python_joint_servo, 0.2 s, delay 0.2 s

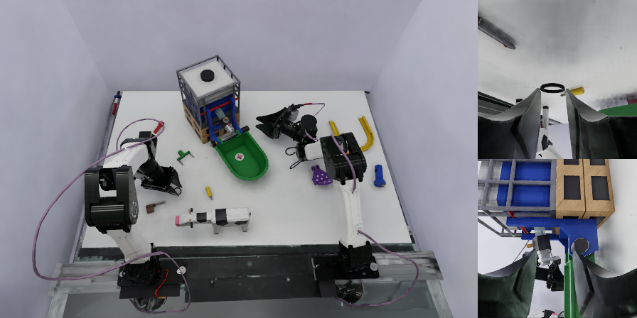R joints 11 144 80 63 -43 90, 532 -62 99, 58 81 0, 1 0 -100, 41. L joints 1 100 62 -56 12 -71, 271 250 48, -6 -21 -98, 96 -29 1, 28. Camera -169 60 981, 52 -3 -86, -3 -100 2
right.servo_j([0.189, 2.508, 1.397, 1.100, -0.759, 1.575])
right.gripper.move(0.041)
left.servo_j([0.015, 1.751, 1.087, -0.978, 0.201, -1.235])
left.gripper.move(0.028)

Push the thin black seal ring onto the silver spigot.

left.servo_j([-0.159, 1.644, 1.071, -0.847, 0.022, -1.136])
left.gripper.move(0.000)
